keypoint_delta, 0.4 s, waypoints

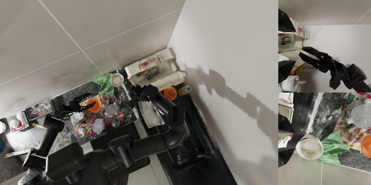R -67 1277 216, -47 82 32, -59 -56 58, 29. L -323 1214 131, 91 0 42, 42 0 -91, 59. Camera 1490, 0 99 14, 100 0 0

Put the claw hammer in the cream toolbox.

R486516463449477495447452484 L500500500502500495498500504
